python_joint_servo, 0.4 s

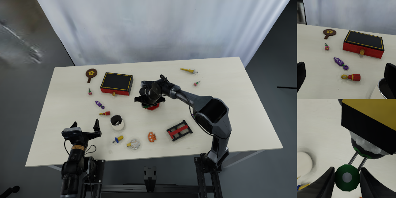R joints 41 108 -78 14 48 26, 300 3 129, 12 32 -94, 12 -95 -30, 31. L joints 1 1 1 -1 19 -6, 182 294 188, 97 0 -24, 3 -99 10, 100. Camera -161 4 934, 53 -2 -85, -5 -100 -1
right.servo_j([0.718, 1.882, -1.355, 0.253, 0.845, 0.449])
right.gripper.move(0.031)
left.servo_j([0.017, 0.018, 0.014, -0.022, 0.332, -0.111])
left.gripper.move(0.100)

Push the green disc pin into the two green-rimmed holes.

right.servo_j([0.700, 1.903, -1.361, 0.260, 0.829, 0.424])
right.gripper.move(0.020)
